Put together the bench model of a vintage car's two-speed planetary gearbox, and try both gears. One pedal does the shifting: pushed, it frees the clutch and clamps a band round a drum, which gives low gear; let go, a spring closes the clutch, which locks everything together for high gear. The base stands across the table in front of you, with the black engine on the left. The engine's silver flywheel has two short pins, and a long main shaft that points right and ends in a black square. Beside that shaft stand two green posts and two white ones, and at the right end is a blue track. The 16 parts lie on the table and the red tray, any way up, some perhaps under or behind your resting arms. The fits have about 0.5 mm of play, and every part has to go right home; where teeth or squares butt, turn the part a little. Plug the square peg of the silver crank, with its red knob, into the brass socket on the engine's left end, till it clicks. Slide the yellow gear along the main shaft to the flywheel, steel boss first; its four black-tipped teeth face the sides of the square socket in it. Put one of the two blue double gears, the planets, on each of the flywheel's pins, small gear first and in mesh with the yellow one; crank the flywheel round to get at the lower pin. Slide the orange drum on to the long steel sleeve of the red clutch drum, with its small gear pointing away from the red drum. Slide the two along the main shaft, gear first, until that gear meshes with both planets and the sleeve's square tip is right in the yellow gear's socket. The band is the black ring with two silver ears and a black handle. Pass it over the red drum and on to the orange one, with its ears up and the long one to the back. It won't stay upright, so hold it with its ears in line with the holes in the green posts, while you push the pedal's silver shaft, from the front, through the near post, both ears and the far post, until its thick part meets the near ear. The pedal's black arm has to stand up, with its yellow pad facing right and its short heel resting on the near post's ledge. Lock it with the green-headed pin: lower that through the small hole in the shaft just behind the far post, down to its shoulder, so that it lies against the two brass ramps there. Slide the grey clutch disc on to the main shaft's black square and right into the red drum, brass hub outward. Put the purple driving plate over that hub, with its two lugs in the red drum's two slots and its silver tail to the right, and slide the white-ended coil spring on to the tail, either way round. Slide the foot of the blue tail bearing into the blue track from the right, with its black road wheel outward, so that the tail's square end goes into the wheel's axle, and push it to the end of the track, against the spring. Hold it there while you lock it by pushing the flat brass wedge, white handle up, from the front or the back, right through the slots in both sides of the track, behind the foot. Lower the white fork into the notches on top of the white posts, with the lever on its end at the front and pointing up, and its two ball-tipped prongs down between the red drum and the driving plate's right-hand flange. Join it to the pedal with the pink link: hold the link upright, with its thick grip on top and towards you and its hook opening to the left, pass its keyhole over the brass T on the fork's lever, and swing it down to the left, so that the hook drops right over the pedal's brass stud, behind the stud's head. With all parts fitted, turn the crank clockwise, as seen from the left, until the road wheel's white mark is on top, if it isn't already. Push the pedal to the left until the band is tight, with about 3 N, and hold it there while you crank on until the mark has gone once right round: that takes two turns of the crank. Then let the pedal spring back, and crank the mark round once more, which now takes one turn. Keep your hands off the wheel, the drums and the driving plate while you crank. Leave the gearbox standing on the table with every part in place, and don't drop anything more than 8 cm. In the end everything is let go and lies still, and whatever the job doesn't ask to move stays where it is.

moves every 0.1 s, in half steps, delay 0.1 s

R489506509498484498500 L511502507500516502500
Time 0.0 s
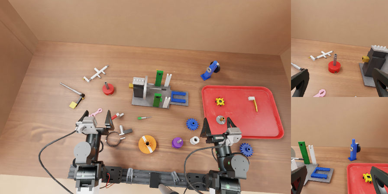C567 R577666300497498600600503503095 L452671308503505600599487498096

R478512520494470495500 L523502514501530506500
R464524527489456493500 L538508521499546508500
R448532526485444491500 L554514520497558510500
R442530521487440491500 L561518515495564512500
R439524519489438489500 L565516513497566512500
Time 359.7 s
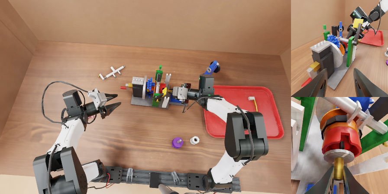C567 R534696345418544536510448585014 L474673321589513543543499410040

R505490508
R505490508
R505490508
R505490508
R505490508
R505490508
R505490508
R505490508
R505490508
R505490508
R505490508
R505490508
R505490508
R503490508
R503490508
R503490508
R503490508
R503490508
R503490508
R503490508
R503490508
R503490508
R503490508
R503490508
R503490508
R511490507
R518490504
R525490506
R531490509
R531492513504504498490
R528494520504508496490
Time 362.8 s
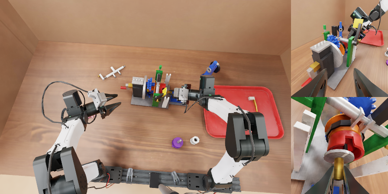C567 R533696342415542532507449586014 L474673321589513543543499410040

R524496526506510496490
R520496528506512496490
R516496529506512496490
R512498529506512496490
R508498525504510496490
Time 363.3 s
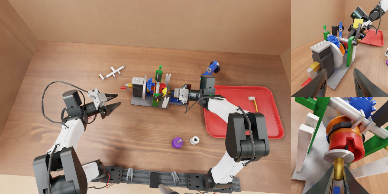C567 R533695342415542532507449586014 L474673321589513543543499410040

R510500523504510496490
R510502523503510494490
R510502521503510494490
R510500521503510494490
R510502521503510494490
R510502521503510494490
R510502521503510494490
R510502521503510494490
R518502521503510494490
R524502520503510494490
R530500520503508494490
R536500519503508494490
R538500521504510496490
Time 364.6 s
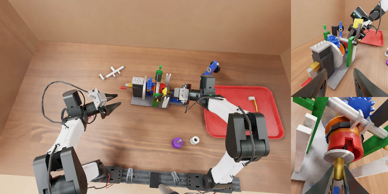C567 R533695342415542532507449586014 L474673321589513543543499410040

R544500526506510496490
R548500526505512494490
R548502526505512494490
R547502530505514492490
R547504532505516490490
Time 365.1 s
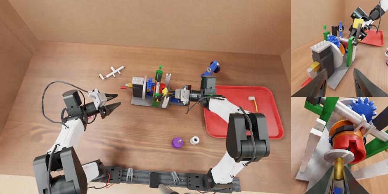C567 R533694340413540529505449586014 L474673321589513543543499410040

R547506534505518490490
R547504536505518490490
R547506536503518490490
R547506536503518490490
R539506533503516490490
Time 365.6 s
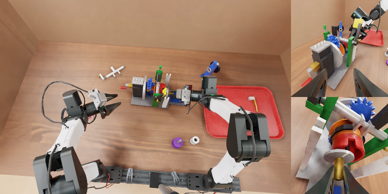C567 R535694341413539530507449586014 L474673321589513543543499410040

R524508524501512490490
R513510515501508492490
R509508507499506494490
R506506503
R502504502
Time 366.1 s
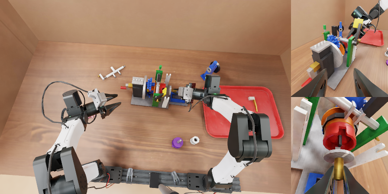C567 R539694344417543536509447584014 L474673321589513543543499410040

hold
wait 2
R494502499
R490502501
R486502501
R484506501
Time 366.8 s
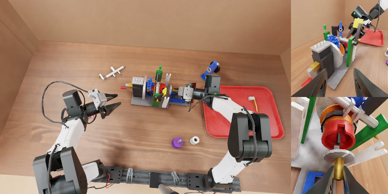C567 R540694345418543537509446584014 L474673321589513543543499410040

R484506501
R480508498
R480508498
R480510498
R480510498
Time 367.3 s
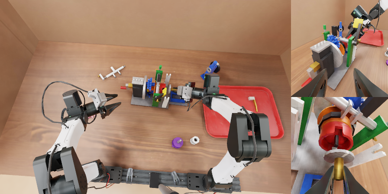C567 R538694346418543538510445583014 L474673321589513543543499410040

R482510496
R482512496
R482512496
R484512495
R486514495494498501490
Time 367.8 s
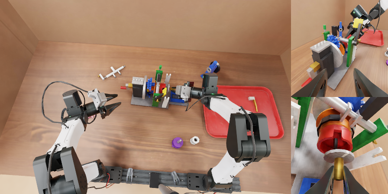C567 R536694346418543538510445583014 L474673321589513543543499410040

R488514495
R490512495
R490512495
R490512495
R492512495
R494512497
R498512498
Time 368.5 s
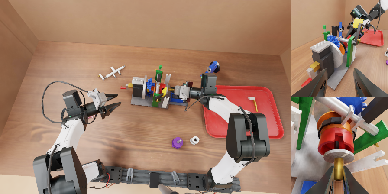C567 R535694346417543537509446583014 L474673321589513543543499410040

R500510498
R500506500
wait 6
R498500500
R496500500
R494500501
R494500501
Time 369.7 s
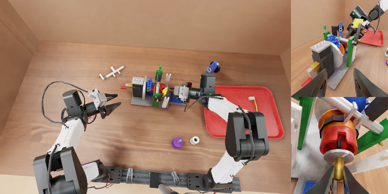C567 R534695345417543536509447585014 L474673321589513543543499410040

R496500500
hold
hold
hold
hold
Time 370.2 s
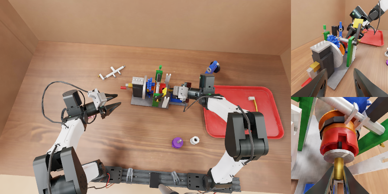C567 R534695345417543536509448585014 L474673321589513543543499410040

hold
hold
hold
R498502498
R496502498
R496502496
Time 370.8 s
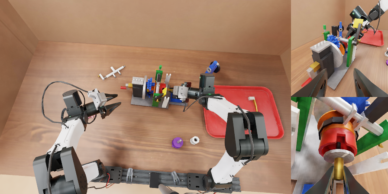C567 R534695346417543536509447584014 L474673321589513543543499410040

R494502497
R494502497
R492502495
R492502495
R492502495
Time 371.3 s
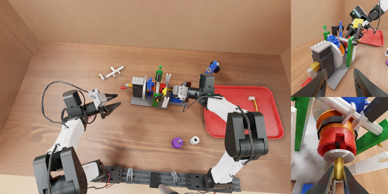C567 R534695346418543537510447584014 L474673321589513543543499410040

R491502493
R491502493
R500500500500500500490
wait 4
R500500498
R500500496
R498502496500498500490
R498502494
R498502494
R497502492498496500490
R497502492
R497502492
R497500492
R497500492
R498500494
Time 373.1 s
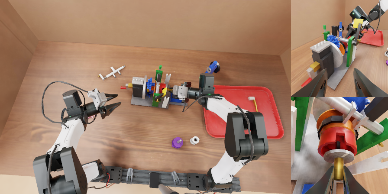C567 R534695346418544537510448585014 L474673321589513543543499410040

R498498496
R498496498
R498496498
R498496498
R498496500
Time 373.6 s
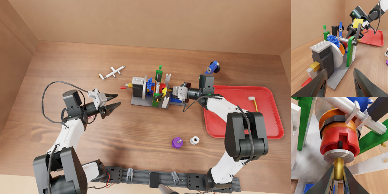C567 R534696345418544536509448585014 L474673321589513543543499410040

R498496500
R498496500
R498496500
R498496500
R498496500
R498496500
R498496500
R498496500
R498496500
R498496500
R498494500
R498494498
R496494500500498504490
R496494500
R496494498
R496492500
R496492500
R496492500
R496492500
R496492500
R496492500
R496492500
R496492500
R496492500
R496492500
R496492500502498504490
R496490500
R496490502
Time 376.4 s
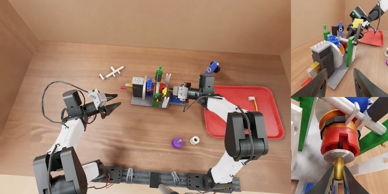C567 R534696345417544536509448585014 L474673321589513543543499410040

R496490502
R496490502
R496490504
R496488504504500504490
R497488506
R496488504
R498492502
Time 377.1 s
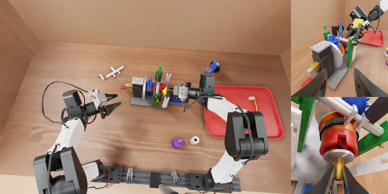C567 R533695345416542535509447585014 L474673321589513543543499410040

R502496504
R502496504
R502496504
R502496504
R502496504
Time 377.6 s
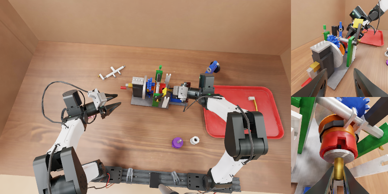C567 R533695345416541535509448585014 L474673321589513543543499410040

R502496504
R502502502500502498490
R502508500
R502512498496502496490
R498518496496502496490
R496522494494502497490
R491526493492502495490
R493526493492502495490
R490526495494502495490
R490524497492502495490
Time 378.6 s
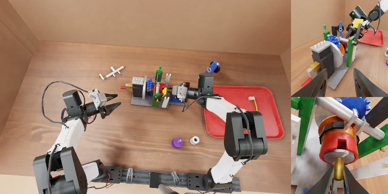C567 R531695345416542535509448585014 L474673321589513543543499410040

R492526497492502497490
R490524497492504497490
R490524497492504497490
R492524497492504497490
R494524499492504497490
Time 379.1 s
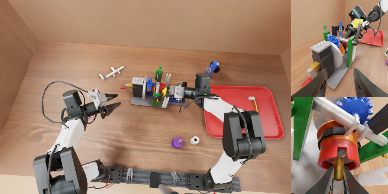C567 R528695346416542535509447585014 L474673321589513543543499410040

R494524499492504497490
R498524498492502497490
R498524498494502495490
R498524498494502495490
R498524498494502495490
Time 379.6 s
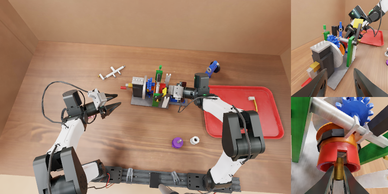C567 R527695346416542535510448585014 L474673321589513543543499410040

R498524498494502495490
R498524498494502495490
R498524498494502495490
R498522498494502495490
R500514498496502498490
R500504500498500500490
R500506498498500500514
R500506498500500498511
R500506498498500498508
R510510503
R510508503
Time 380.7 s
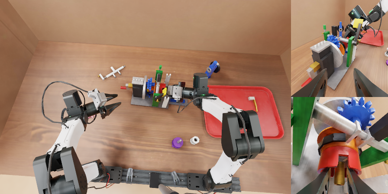C567 R526694345415541534509448585025 L474673321589513543543499410040

R510508503
R510508503
R508508503
R522504502
R534500501502504500500
R558492493
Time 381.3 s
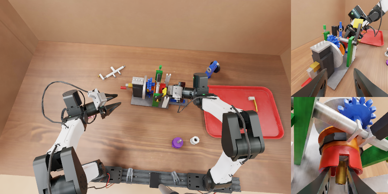C567 R526695345415542533509450586025 L474673321589513543543499410040

R579486487
R574484478494510497500
R556474471488516497500
R533474467482524496500
R523486464471530494500
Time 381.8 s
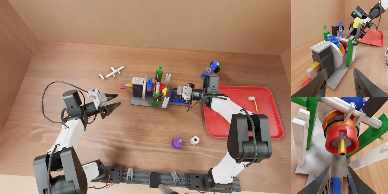C567 R537694342417544534513456589025 L474673321589513543543499410040

R523500464461536493500
R523506466457540494500
R521506466457542492500
R519508466457542492500
R519508466457542492515
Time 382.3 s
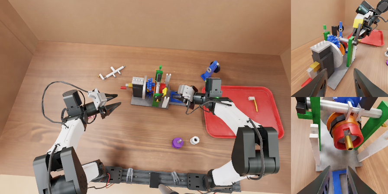C567 R540692335425555536529478593025 L474673321589513543543499410040

R521508466457542492515
R521508466457542492508
R523508466459542491500
R523506468459542491500
R521504468461542491500
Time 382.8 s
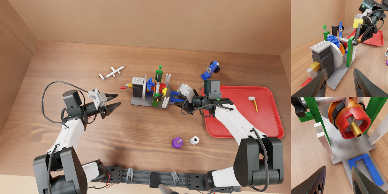C567 R541693328434568533548504588039 L474673321589513543543499410040

R522500472463542491500
R522496476465542489500
R522492480465542489500
R521486484469542491500
R519482486471542490500
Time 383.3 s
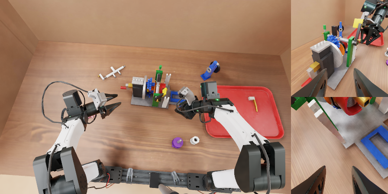C567 R543696319443579522566527570039 L474673321589513543543499410040

R519482484471542490500
R519482484471540490500
R519484484469540491500
R519484484471540490500
R519488484469540489500
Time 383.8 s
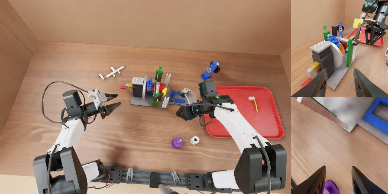C567 R544695313450586511580540545039 L474673321589513543543499410040

R519492482467540489500
R519496484467538489500
R517500483467538489500
R516506481465538489500
R516506479463538489500
